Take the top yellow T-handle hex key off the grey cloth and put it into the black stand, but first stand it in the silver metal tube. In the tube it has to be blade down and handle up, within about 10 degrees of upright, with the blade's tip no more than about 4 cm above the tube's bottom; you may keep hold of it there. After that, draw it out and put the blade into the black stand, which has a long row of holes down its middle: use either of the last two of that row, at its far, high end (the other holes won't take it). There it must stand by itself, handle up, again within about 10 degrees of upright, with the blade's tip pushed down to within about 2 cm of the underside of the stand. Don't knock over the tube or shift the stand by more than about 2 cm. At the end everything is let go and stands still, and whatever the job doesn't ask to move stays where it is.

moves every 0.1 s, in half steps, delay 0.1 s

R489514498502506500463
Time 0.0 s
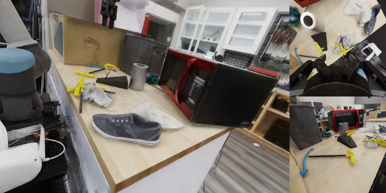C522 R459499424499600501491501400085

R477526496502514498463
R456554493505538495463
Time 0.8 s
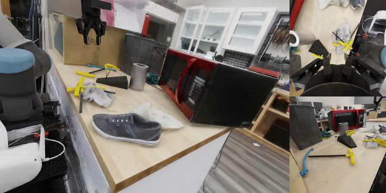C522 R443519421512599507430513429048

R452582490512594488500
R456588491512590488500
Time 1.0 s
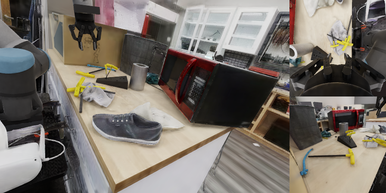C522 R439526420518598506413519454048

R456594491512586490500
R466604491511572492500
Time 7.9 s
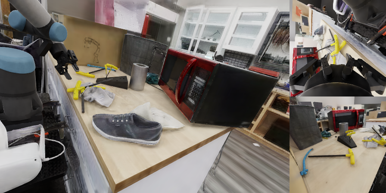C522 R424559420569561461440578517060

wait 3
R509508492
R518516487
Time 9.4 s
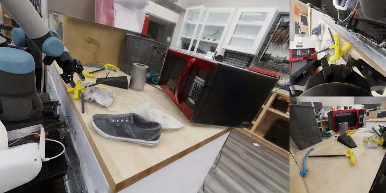C522 R434567413569561461440578517060

hold
R500500498500500500460
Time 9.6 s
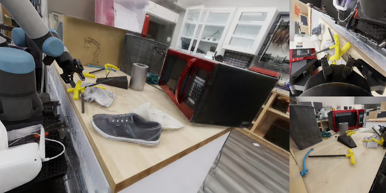C522 R434567413569561461440578517060

R500500498500500500460
R500500500500500500460
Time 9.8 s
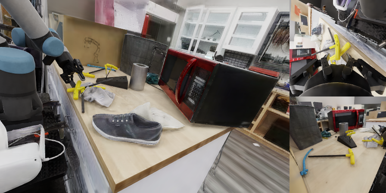C522 R434567413569561461440578517052

R500500500500500500460
R500500500500500500472
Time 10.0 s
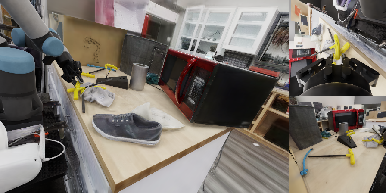C522 R434567413569561461440578517024

R500500500500500500480
R500500500500500500481
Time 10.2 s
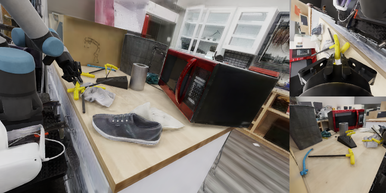C522 R434567413569561461440578517019

R500500500500500500481
R500500500500500500481
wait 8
R500482500
R500464500
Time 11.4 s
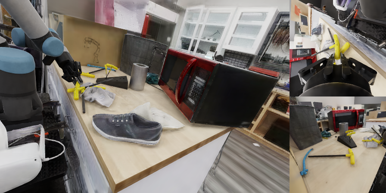C522 R434567413569561461440578517019

R502420502
R502392502502502500490
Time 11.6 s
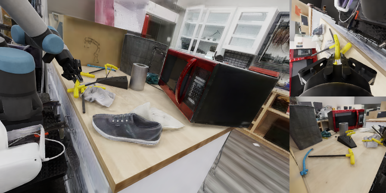C522 R434563413569561461440578517019

R509364507518512509490
R514358510532520519490
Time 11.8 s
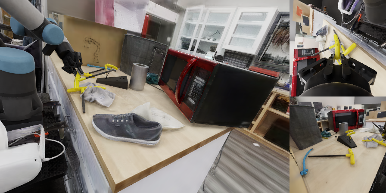C522 R434553413568562461440578518019

R527358516548530531490
R532362521553534536490
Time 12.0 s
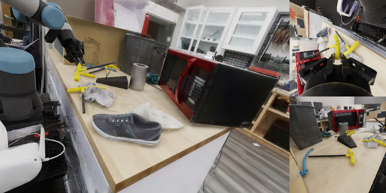C522 R436540414560571463436571531019

R545370527561540540490
R552374532566542544490
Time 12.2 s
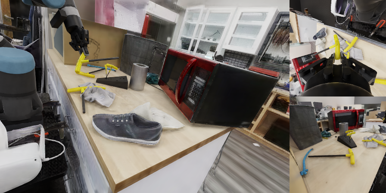C522 R439528416548583470433556549019

R563386538573546547490
R570392543575548548490
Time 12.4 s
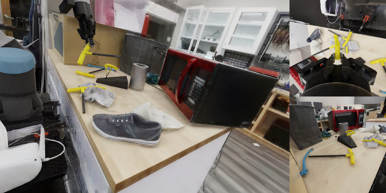C522 R444517419532593484435534567019

R581404549577550550490
R588408552578550552490
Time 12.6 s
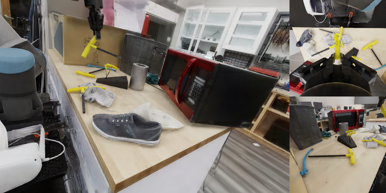C522 R450508423516599503443507582019

R596420555580552554490
R601426558580552554490
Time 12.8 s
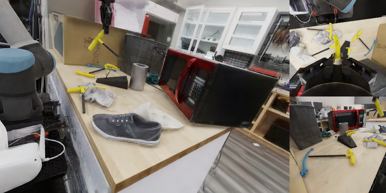C522 R458500428502597526458477588019

R608438561578550552490
R610442563575548550490
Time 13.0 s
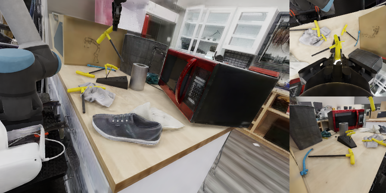C522 R467494434493587549478450584019

R616452564571546547490
R620456565568546545490
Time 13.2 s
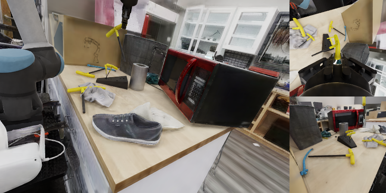C522 R477489439489571569499430572019

R627466566564540542490
R629470566559538539490
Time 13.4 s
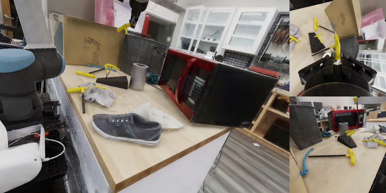C522 R488485445491554584518418554019

R622480563546528531490
R613486558535524525490
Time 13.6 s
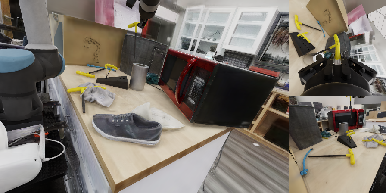C522 R499483451496537593533413536019

R582494543518512513490
R558498531510506509490
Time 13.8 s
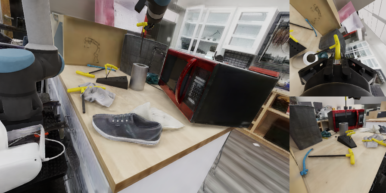C522 R509482456500528596541412525019

R527500516
R513500508
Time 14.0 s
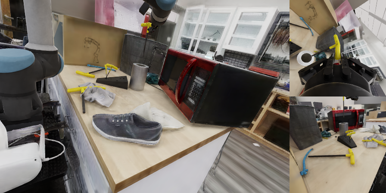C522 R513482458501526597543413523019

hold
hold
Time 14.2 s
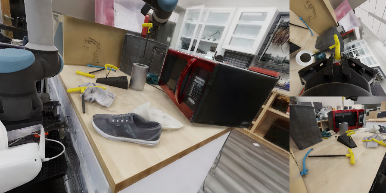C522 R514482459501525597544413523019

hold
R500518500
R500536500
R498576502
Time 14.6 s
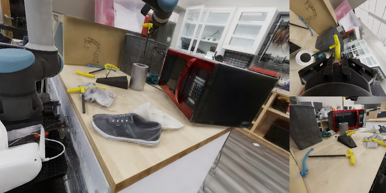C522 R514484459501525597544413523019

R496598503
R494620503
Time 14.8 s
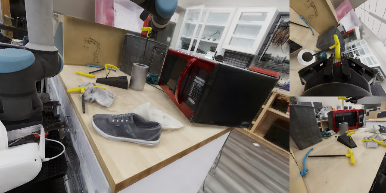C522 R514490459501525597543413523019

R494622503
R496624503
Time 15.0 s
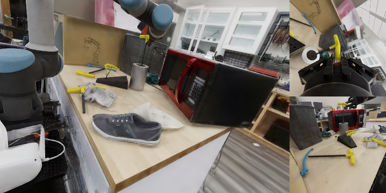C522 R514500459501525597543413523019

R494624503
R496606503
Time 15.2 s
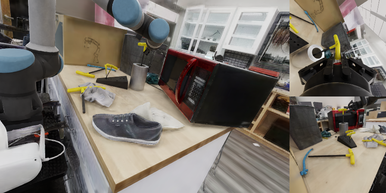C522 R513511460501525597543413523019

R494590503
R496562503
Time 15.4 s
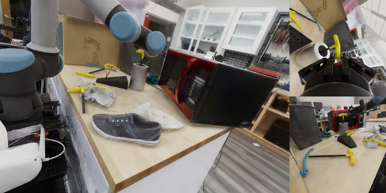C522 R513522460501525597543413523019

R496550501
R498526500
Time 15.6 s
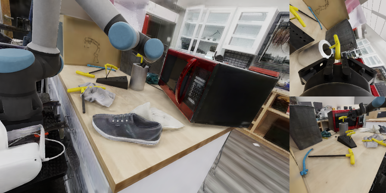C522 R513526460501525597543413523019

R498514500
hold
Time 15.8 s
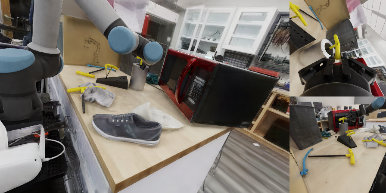C522 R513528460501525597543413523019

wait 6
R500482500
R500464500
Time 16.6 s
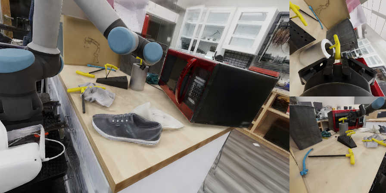C522 R512528460501525597544413522019

R500422500
R500392500
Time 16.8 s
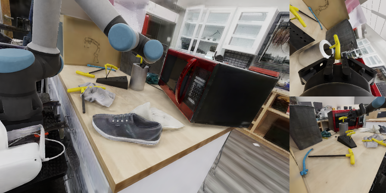C522 R512525460501525597544413522019

R500360500
R500350500
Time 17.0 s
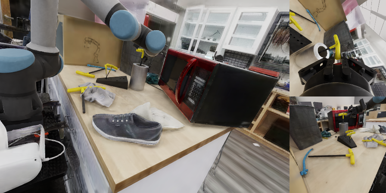C522 R512515460500525597544413522019

R486346500
R470350503
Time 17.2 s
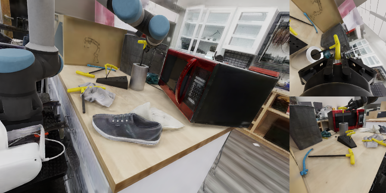C522 R512502460500525597544413522019

R420404507
R384452511
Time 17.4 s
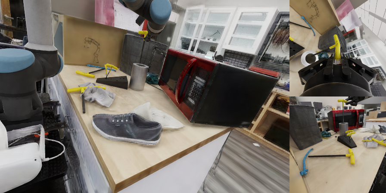C522 R509490460500525597544413522019

R382540512
R410588509
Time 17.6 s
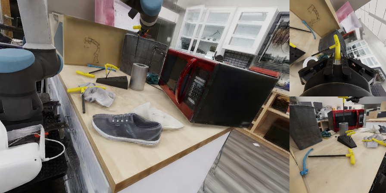C522 R498488461501525597544413522019

R452630506
R474630504
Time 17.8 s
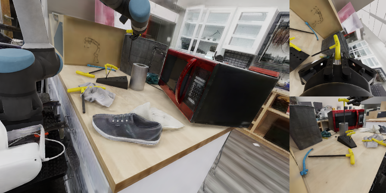C522 R491498462501525597544413522019

R494608501
R498586500
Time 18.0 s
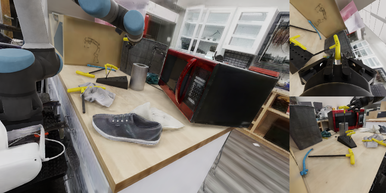C522 R489509462501525597544413522019

R500556500
R500542500
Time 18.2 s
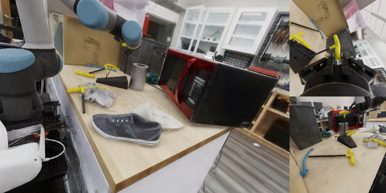C522 R489516462501525597544413522019

R500520500
R500508500
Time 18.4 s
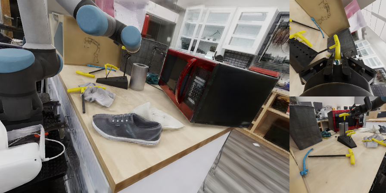C522 R489520462501525597544413522019

hold
hold
